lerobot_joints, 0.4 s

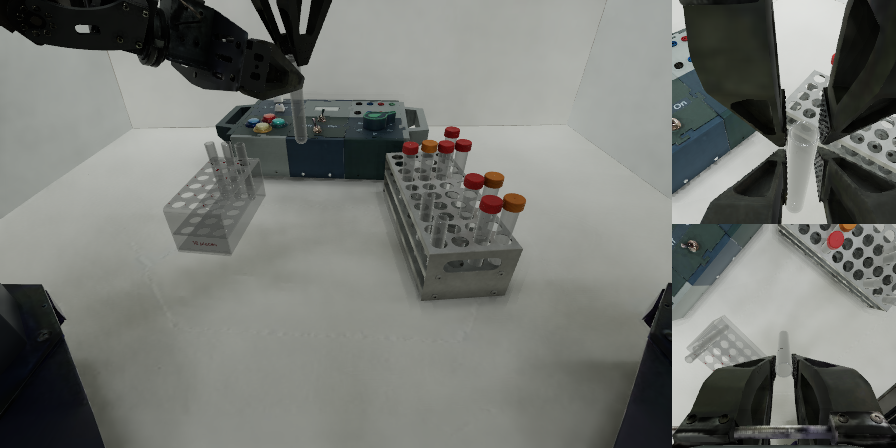R joints 51 21 -12 -2 83 102, 285 57 242, -1 -1 -100, -77 -64 1, 15. L joints -30 -14 65 38 -32 -25, 277 66 217, 58 -71 -40, -77 -64 1, 14. Camera -117 8 313, 80 2 -60, 1 -100 -2
{"right_j1.pos": 51.5, "right_j2.pos": 20.9, "right_j3.pos": -12.4, "right_j4.pos": -2.2, "right_j5.pos": 83.2, "right_j6.pos": 102.2, "right_grip.pos": 23, "left_j1.pos": -30.0, "left_j2.pos": -13.9, "left_j3.pos": 64.6, "left_j4.pos": 37.7, "left_j5.pos": -31.7, "left_j6.pos": -24.9, "left_grip.pos": 21}

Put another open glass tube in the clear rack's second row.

{"right_j1.pos": 51.1, "right_j2.pos": 20.5, "right_j3.pos": -12.3, "right_j4.pos": -1.9, "right_j5.pos": 83.1, "right_j6.pos": 101.9, "right_grip.pos": 37, "left_j1.pos": -30.0, "left_j2.pos": -13.8, "left_j3.pos": 64.6, "left_j4.pos": 37.6, "left_j5.pos": -31.7, "left_j6.pos": -24.7, "left_grip.pos": 4}
